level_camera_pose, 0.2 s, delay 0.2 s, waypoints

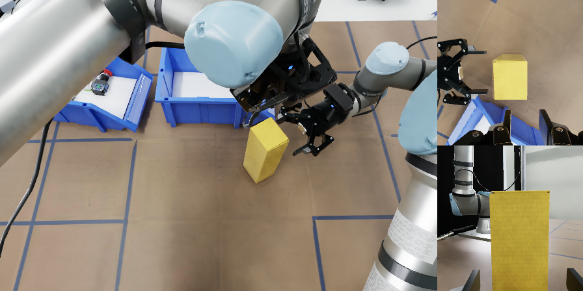R 157 644 330, -86 -2 -52, -52 0 86, 88. L 83 463 309, 1 100 1, -86 1 -51, 34. Camera 771, 0 90 44, 100 0 0
R539661333414498448448500586088 L521616327501600501414501449034

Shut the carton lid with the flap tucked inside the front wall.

R540659333414500448448500586088 L521616327500600500414500449034
